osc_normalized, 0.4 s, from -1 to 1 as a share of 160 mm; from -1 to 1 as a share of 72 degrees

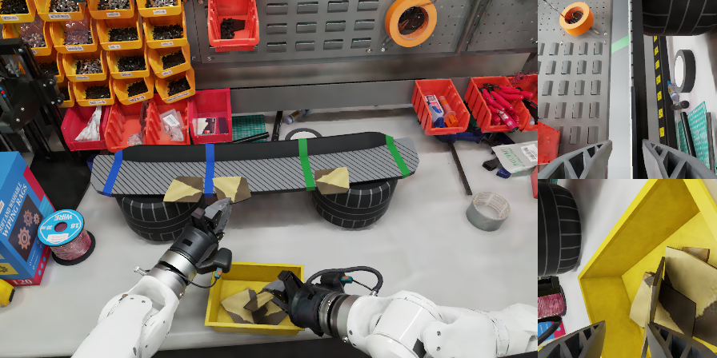R 355 170 89, 59 56 -58, -42 -41 -81, 26. L 539 231 157, 80 -61 -2, -1 2 -100, 19. Camera -2 226 849, 65 -10 -76, -15 -99 0

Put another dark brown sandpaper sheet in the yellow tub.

[0.013, -0.065, 0.237, 0.002, -0.007, -0.017, 0.37, 0.070, -0.060, -0.006, 0.002, 0.001, -0.002, 1.00]
